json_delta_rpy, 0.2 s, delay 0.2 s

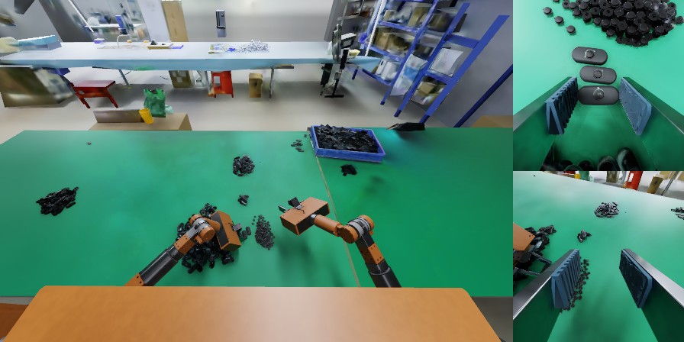R 464 -127 200, 68 45 -58, 55 -83 0, 41. L 413 75 24, 21 -45 -87, -91 -43 0, 43. Base. Camera 60 -1 835, 69 0 -72, 0 -100 0

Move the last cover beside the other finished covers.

{"right": {"grip": 0.45}, "left": {"position": {"x": -1.0, "y": -0.1, "z": -0.7}, "rotation": {"roll": 0.4, "pitch": -0.5, "yaw": -2.8}, "grip": 0.46}}
